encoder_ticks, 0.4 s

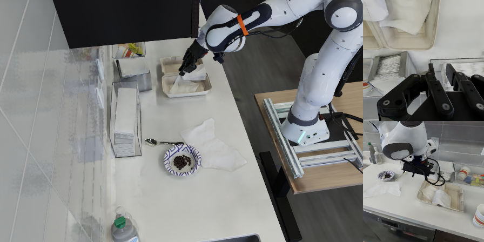R joints -20 -10 -3 -143 40 160 -56, 519 -214 357, 54 1 -84, 4 100 4, 27. Camera 651 839 1284, -8 -63 -77, -99 12 0
1816,1931,2017,417,2506,3866,1414,27

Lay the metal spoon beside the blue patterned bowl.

1785,1976,2117,450,2310,3849,1706,28
